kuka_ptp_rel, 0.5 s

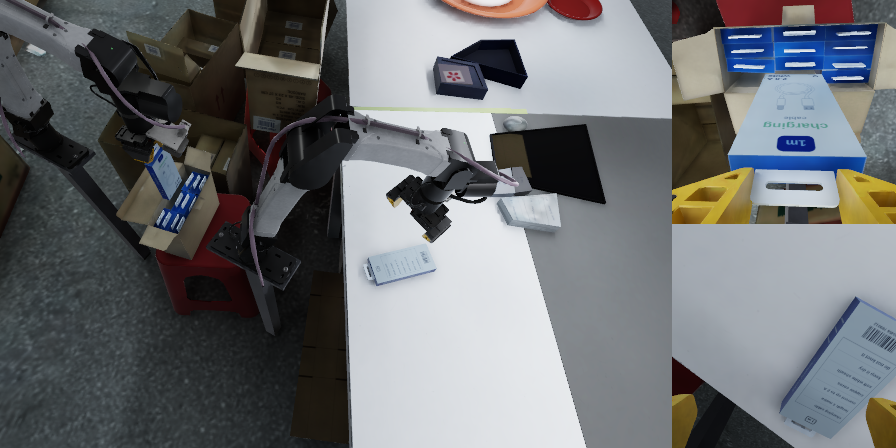R joints -56 113 94 -75 -6 -37, 217 -599 112, 7 11 -99, -33 -93 -13, 86. L joints -77 102 82 -71 0 1, 74 -1 119, 0 3 -100, -98 -21 0, 40. Camera -275 -604 865, 46 17 -87, 47 -88 7

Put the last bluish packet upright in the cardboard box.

R: PTP_REL {A1 -3.58, A2 1.74, A3 2.57, A4 0.32, A5 2.82, A6 6.16}
R: GRIP(87.0)
L: PTP_REL {A1 -0.10, A2 -0.23, A3 -0.36, A4 0.38, A5 -0.28, A6 -0.20}
L: GRIP(34.7)
